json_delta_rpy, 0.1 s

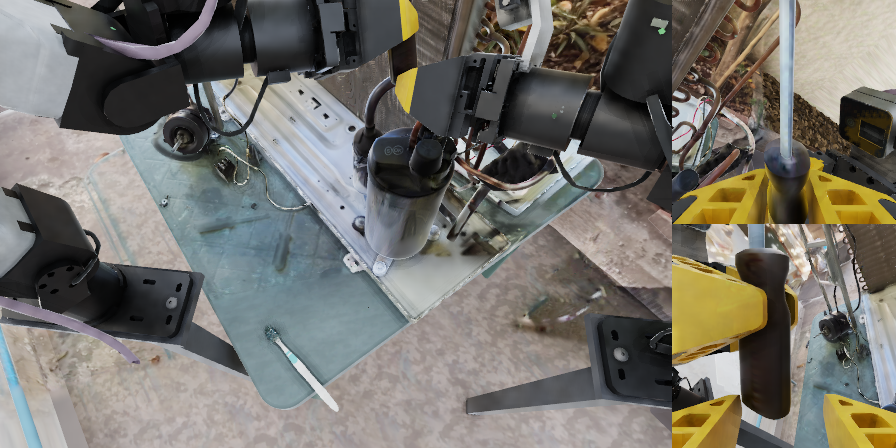R 195 -16 447, 41 89 -22, 68 -46 -58, 42. L 228 8 481, 42 -89 -19, -56 -42 71, 18. Camera -89 7 722, 44 12 -89, 13 -99 -7

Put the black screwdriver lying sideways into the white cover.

{"right": {"position": {"x": 0.9, "y": 0.9, "z": -0.5}, "grip": 0.45}, "left": {"grip": 0.00}}
